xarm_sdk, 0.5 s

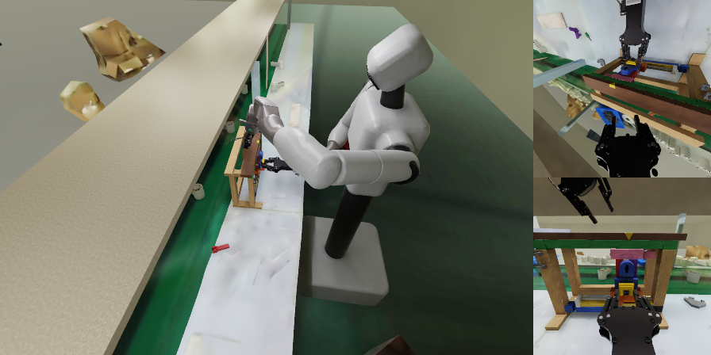R 441 -81 105, 100 5 2, 5 -100 -1, 33. L 513 -17 285, 33 -48 -81, -1 86 -51, 41. Camera 303 798 906, 10 -70 -71, -99 -15 0
right.set_servo_cartesian([441.0, -80.5, 104.9, -14.9, -88.8, -162.1])
right.set_gripper_position(405)
left.set_servo_cartesian([512.9, -17.0, 284.5, -147.7, 16.4, -169.4])
left.set_gripper_position(500)

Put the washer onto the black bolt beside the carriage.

right.set_servo_cartesian([450.4, -80.6, 105.9, -18.7, -88.8, -158.3])
right.set_gripper_position(0)
left.set_servo_cartesian([512.9, -17.2, 284.5, -147.8, 16.4, -169.5])
left.set_gripper_position(502)
